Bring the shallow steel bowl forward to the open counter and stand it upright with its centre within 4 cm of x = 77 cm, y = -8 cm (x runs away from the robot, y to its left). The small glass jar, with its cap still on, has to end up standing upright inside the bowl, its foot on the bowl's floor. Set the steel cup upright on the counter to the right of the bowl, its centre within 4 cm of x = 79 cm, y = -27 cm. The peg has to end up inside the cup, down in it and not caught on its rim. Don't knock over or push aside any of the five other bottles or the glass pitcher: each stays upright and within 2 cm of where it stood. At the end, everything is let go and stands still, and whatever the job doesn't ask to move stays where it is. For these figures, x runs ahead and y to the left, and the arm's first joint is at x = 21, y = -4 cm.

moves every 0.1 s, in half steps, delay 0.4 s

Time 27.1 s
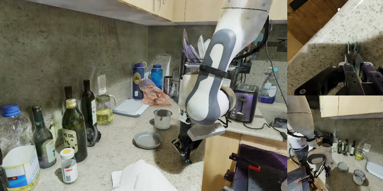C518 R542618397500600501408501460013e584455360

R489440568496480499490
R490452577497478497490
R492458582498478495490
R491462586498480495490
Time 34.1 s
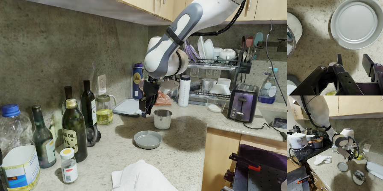C518 R501589435486599508449499414041e581458366

R475490409506504506505
R473492408506504506500
R473492408504502508505
R473492412506502508500
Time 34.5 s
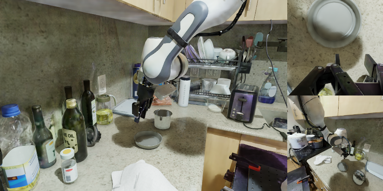C518 R493589422482598510449500414048e581457361

R475492415506502508505
R472492416506504506500
R471494418506504506505
R468494423506504506500
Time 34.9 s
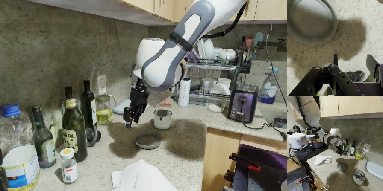C518 R486589409478597513449500414054e580456357

R464498428506502506505
R461502431506502506500
R452504437506504506505
R445506440508504507500
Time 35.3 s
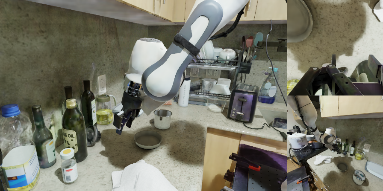C518 R478588396473595515449499414059e579456353

R437506444508504507505
R434506445510504508500
R431506448510502508506
R429506450510502508500
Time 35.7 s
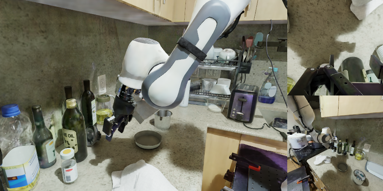C518 R472587384469594517449498414065e577457348

R429506456508502507506
R434504464509504505500
R443504476509504505500
R462504489508504503500
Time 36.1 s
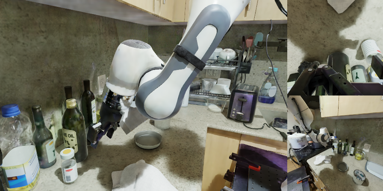C518 R462587374465592519449498414071e573460342

R469504491508504503500
R475502493508502501500
R477500494508502501500
R479500493506502500500
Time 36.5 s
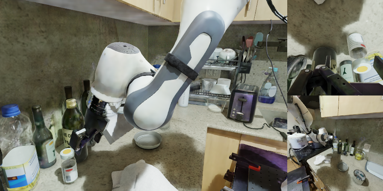C518 R453587367462590520449498414075e568463337

R481502493506504500500
R483502494506504500500
R485502495506504500500
R487502495506502500500
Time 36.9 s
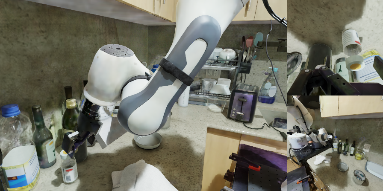C518 R449587365460589522449498414075e566466335

R492502499
R495500502
R498500506
R500500506
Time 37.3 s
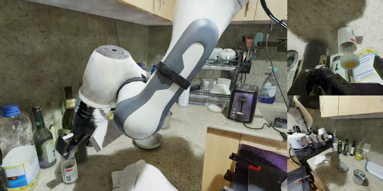C518 R446587363459589522449498414075e565467334

R500500506
R502500505
R501500503
hold
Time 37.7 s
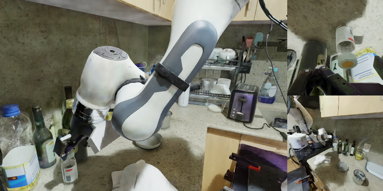C518 R445588362459588522449498414075e564468333

hold
hold
hold
hold
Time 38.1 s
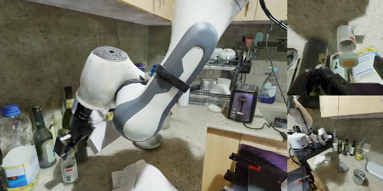C518 R445588363459588524449500414075e564468332

R489522507
R475544512
R467560516
R461566516
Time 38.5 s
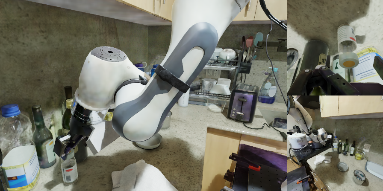C518 R445588363460588525448500414075e564468332

R465550509
R466542505494500504500
R470536502494500504500
R472532501494500504500
